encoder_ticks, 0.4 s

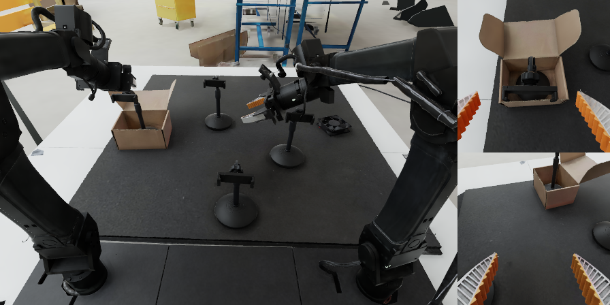R joints 21 95 70 -27 -49 -42, 356 -45 222, 19 84 -51, 97 -23 -2, 70. L joints 8 83 69 -26 4 5, 425 322 262, 77 2 -64, 0 -100 -3, 89. Camera -207 -4 561, 76 2 -65, 2 -100 0
2286,3132,2844,1744,1495,1568,70,2141,2989,2835,1754,2093,2110,89

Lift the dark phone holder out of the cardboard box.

2286,3132,2844,1744,1495,1568,70,2162,2993,2812,1760,2129,2121,90
